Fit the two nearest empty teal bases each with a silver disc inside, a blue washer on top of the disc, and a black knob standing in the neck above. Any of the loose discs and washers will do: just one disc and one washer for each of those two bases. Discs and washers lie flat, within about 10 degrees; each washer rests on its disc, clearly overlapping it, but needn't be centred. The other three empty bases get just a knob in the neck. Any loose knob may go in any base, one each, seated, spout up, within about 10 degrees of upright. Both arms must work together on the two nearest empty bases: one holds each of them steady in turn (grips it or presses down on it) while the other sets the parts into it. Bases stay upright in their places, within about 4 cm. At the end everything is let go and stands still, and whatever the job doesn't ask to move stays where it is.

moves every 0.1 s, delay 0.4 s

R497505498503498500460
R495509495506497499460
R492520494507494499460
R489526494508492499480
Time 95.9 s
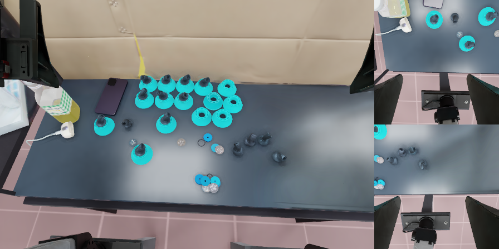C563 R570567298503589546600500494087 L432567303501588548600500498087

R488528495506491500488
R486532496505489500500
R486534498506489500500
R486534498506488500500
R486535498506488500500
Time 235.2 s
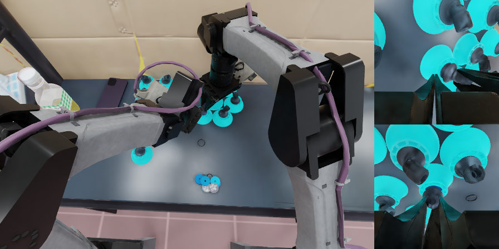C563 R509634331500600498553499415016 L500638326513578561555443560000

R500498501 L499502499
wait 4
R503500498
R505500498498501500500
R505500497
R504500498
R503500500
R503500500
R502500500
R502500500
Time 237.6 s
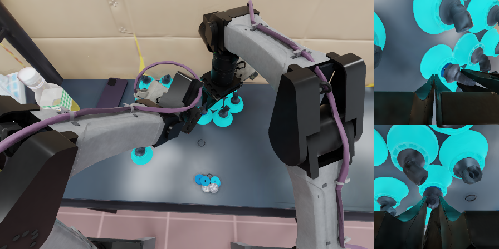C563 R510634331500600498553498415016 L500638326513578561555443560000

R502504501
R502503501
R502502500
R502502500
R501502500
R501502500
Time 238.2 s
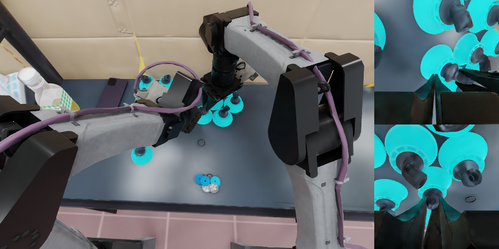C563 R510635331500600497553497415016 L500638326513578561555443561000

R501502500
R501502499
R501501499
R501501499
L501494502
L504488505503500498500
L504488505
L504488505
L504488505
L504488505
L504489505
L503490504
L503493504
L503495503
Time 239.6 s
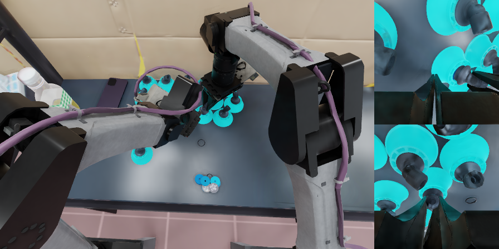C563 R510635332500600497553497415016 L499641324512580559556446562000

L502497502
L501498501
hold
hold
hold
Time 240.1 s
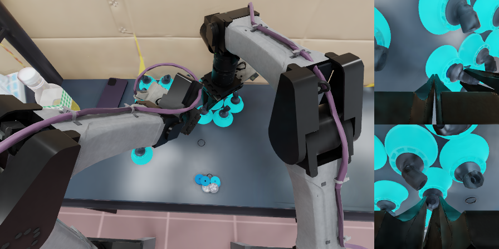C563 R510635332500600497553497415016 L500639325513579561556444561000

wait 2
R500500500500501500521
R500500500500501500521
R499499501501501500514
R498497502
R498497502
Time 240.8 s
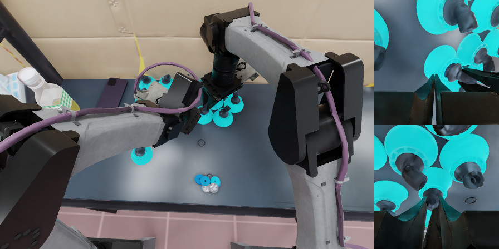C563 R511635331501600496553497415022 L500639325513578561556444561000

R498496502
R497482504505500503500
R496467507508500504500
R496462506509500504500
R503452499508500504500 L504479506504500497500
R509447490506500503500 L508458512508500494500
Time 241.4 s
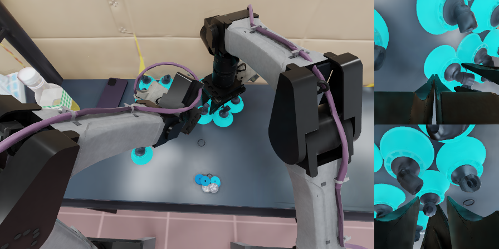C563 R511636331502600497552496415036 L500639325513578561556444561000

R517450480503500502500 L500455503507500496500
R523456476501500501500 L489464491502500498500
R523464476 L481481481498500502500
R518471481501499501500 L477485479497500502500
R514475484 L475486476496501503500
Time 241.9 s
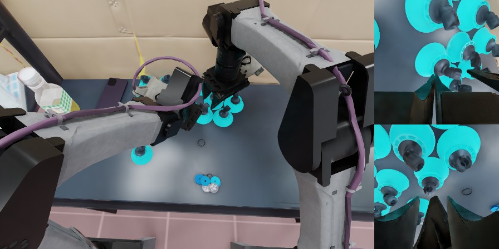C563 R512626330500600501552501415036 L501632327515575564554439558000

R511478487501498501500 L474488475496501503500
R508482491 L482499481496502502500
R505489495500498501500 L488501486497502502500
R503494496 L490505487496502502500
R503497497499499501500 L491501488497502502500
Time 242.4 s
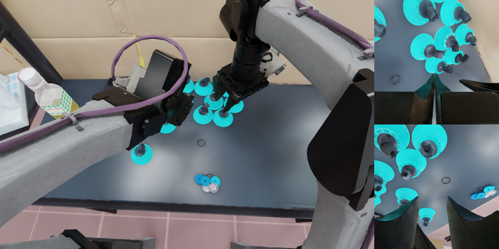C563 R520617322501600499551499414036 L493614320515574566553438558000

R503498498 L493501492
R502497498 L495509493496501502500
R502497498 L496517494495501502500
R502497498 L497520494494501502500
R502496498 L497521494494501502500
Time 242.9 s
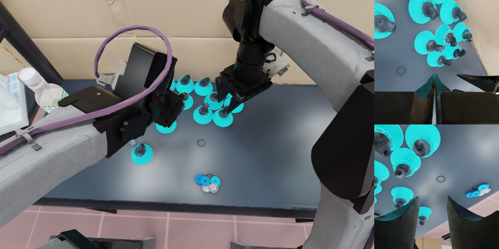C563 R520617321501600498551498414036 L490608317515573567553437557000

R502496498 L497524494494501503500
R501496499 L496527493493501503500
R500496498 L495529492492501504500
R499496499 L495529492492501504500
R499497499 L496529492493501504500
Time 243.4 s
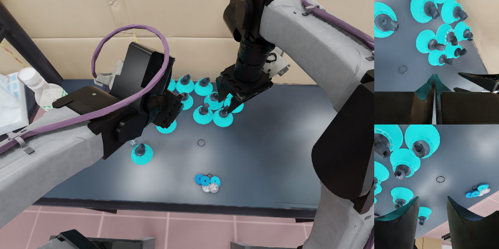C563 R521617321501600498551498414036 L490609317515574566554438557000

R499497500 L496528492493501504500
R499497500 L496528492493501504500
R499497500 L496527492493501504500
R500497500 L496527492493501504500
R500497500 L497522494494501503500
